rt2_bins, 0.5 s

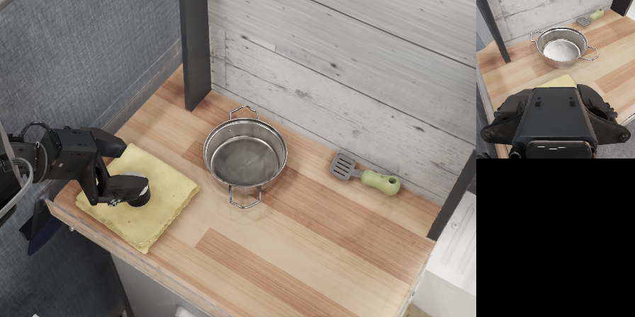R 238 156 69, 70 -41 -59, -50 -87 0, 47. Camera 0 -150 615, 47 32 -82, 56 -83 0

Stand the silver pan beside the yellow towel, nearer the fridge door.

0 153 119 124 137 185 163 122
